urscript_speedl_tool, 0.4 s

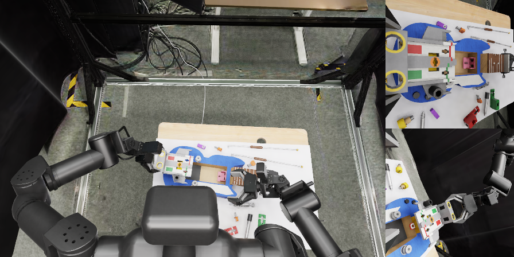R 150 1094 174, -94 33 7, 19 36 91, 106. L -120 1182 300, 60 79 -9, -14 0 -99, 88. Camera 1364, 2 93 36, 100 -2 0

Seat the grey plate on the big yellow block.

speedl(in_tool([0.000, 0.000, 0.000, 0.00, 0.00, 0.00]), a=5) # right
rq_move(0) # right
speedl(in_tool([-0.016, 0.001, 0.022, 0.00, 0.00, 0.00]), a=5) # left
rq_move(143) # left
